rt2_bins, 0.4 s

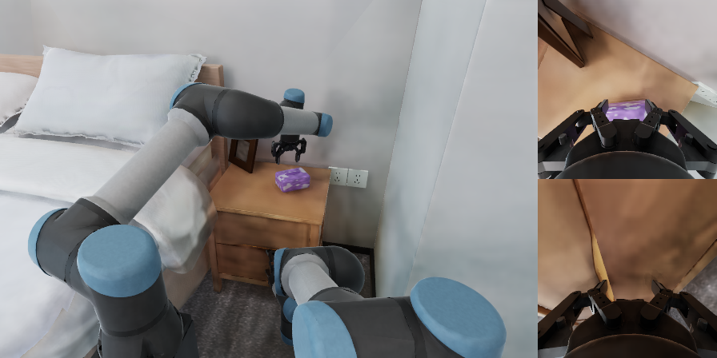R 637 157 244, 84 52 -13, -15 -1 -99, 85. L 900 138 559, 14 9 -99, 49 -87 -1, 72. Camera -355 -80 1202, 84 20 -50, 23 -97 0

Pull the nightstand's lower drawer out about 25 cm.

0 126 127 123 128 128 128 0 133 131 97 128 128 136 39
